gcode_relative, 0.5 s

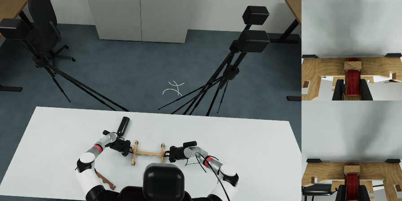R 349 -87 68, 2 50 -87, -100 4 0, 17. L 361 191 61, -2 -48 -88, 100 -4 0, 17. Camera 72 29 1395, 50 2 -87, 7 -100 1

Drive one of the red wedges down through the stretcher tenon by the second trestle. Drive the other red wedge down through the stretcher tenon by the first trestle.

T1 G91 G1 X0.1 Y2.0 Z-1.8 A0.0 B0.0 C0.0 S0.0
T2 G91 G1 X0.6 Y-0.8 Z-0.4 A0.0 B0.0 C0.0 S0.0
